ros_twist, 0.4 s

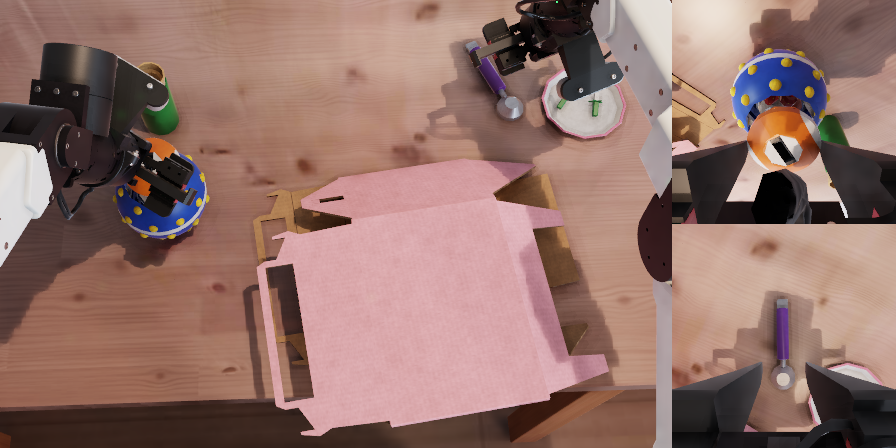R 544 -209 96, 32 12 -94, 37 -93 0, 39. L 395 212 120, 37 -19 -91, 55 83 6, 64. Camera -2 29 885, 39 -2 -92, -4 -100 0

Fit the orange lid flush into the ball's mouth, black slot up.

right_twist: {linear: {x: 0.000, y: 0.000, z: 0.000}, angular: {x: 0.00, y: 0.00, z: 0.00}}
right_gripper: {position: 0.040}
left_twist: {linear: {x: -0.001, y: 0.002, z: 0.011}, angular: {x: 0.16, y: 0.13, z: -0.12}}
left_gripper: {position: 0.053}
